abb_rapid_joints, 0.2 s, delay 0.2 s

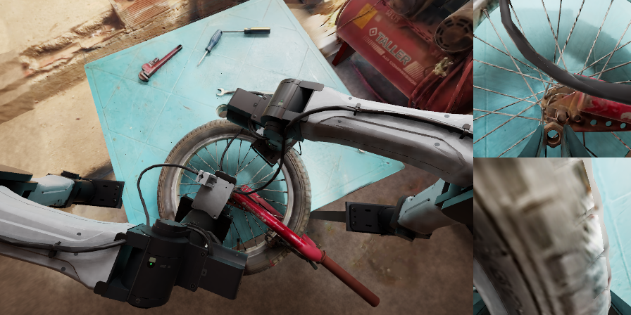R joints 67 110 90 -71 7 17, 158 -111 91, 10 -7 -99, 76 -64 13, 60. L joints -102 116 104 -74 -33 -81, 7 18 148, 52 -17 -84, -33 -94 -1, 13. Camera -11 -49 625, 24 7 -97, 9 -99 -5
T_ROB_R: MoveAbsJ [67.0,110.3,89.6,-70.9,7.0,17.3], vmax, fine, tool0;
T_ROB_R: g_MoveTo 60.4;
T_ROB_L: MoveAbsJ [-101.6,115.9,104.5,-74.4,-32.7,-81.1], vmax, fine, tool0;
T_ROB_L: g_MoveTo 13.3;

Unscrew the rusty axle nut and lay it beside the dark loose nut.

T_ROB_R: MoveAbsJ [66.9,110.0,89.8,-71.0,6.3,16.7], vmax, fine, tool0;
T_ROB_R: g_MoveTo 46.0;
T_ROB_L: MoveAbsJ [-102.3,114.7,106.9,-75.4,-34.1,-81.6], vmax, fine, tool0;
T_ROB_L: g_MoveTo 0.0;
